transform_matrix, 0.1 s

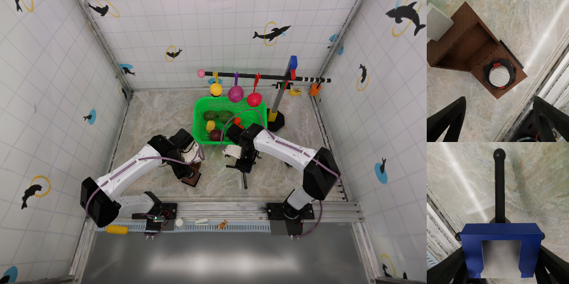R 177 -106 113, -5 1 -100, 92 -39 -5, 56. L 156 156 133, 7 -15 -99, -89 -45 0, 65. Camera -177 1 945, 50 4 -87, 1 -100 -4
right matrix: 0.389 0.920 -0.049 0.177 0.921 -0.390 0.008 -0.106 -0.012 -0.048 -0.999 0.113; gripper: 0.056
left matrix: 0.442 -0.894 0.072 0.156 -0.882 -0.447 -0.150 0.156 0.166 0.003 -0.986 0.133; gripper: 0.065

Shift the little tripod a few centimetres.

right matrix: 0.623 0.781 -0.036 0.179 0.782 -0.622 0.037 -0.099 0.007 -0.051 -0.999 0.118; gripper: 0.049
left matrix: 0.440 -0.895 0.072 0.155 -0.882 -0.446 -0.149 0.157 0.166 0.003 -0.986 0.133; gripper: 0.064
